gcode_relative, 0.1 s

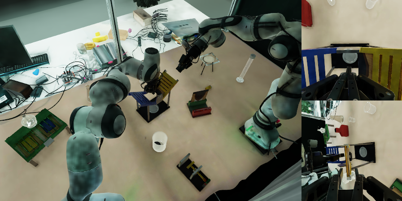R 514 -228 280, -8 80 -59, 3 -59 -81, 34. L 493 -17 191, 0 -5 -100, 18 -98 5, 0. Camera -189 381 1154, 52 -29 -80, -49 -87 0

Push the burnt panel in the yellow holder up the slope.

T1 G91 G1 X1.2 Y1.0 Z0.7 A0.2 B-0.5 C0.8 S33.8
T2 G91 G1 X0.0 Y0.0 Z0.0 A0.0 B0.0 C0.0 S0.0
